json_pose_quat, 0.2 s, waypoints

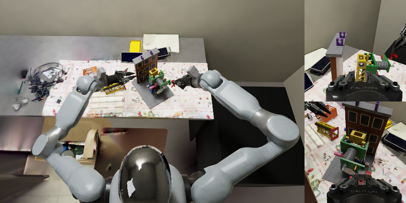R 592 -169 227, 45 45 -77, 76 -65 7, 16. L 636 78 247, 45 -80 -41, -86 -51 5, 24. Camera -1 -19 1221, 43 -1 -90, -2 -100 0
{"right": {"position": [0.592, -0.169, 0.227], "rotation": [0.112, -0.849, -0.405, -0.321], "gripper": 0.016}, "left": {"position": [0.636, 0.078, 0.247], "rotation": [0.288, 0.736, -0.402, 0.462], "gripper": 0.024}}

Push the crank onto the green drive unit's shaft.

{"right": {"position": [0.588, -0.161, 0.226], "rotation": [0.151, -0.873, -0.335, -0.322], "gripper": 0.000}}
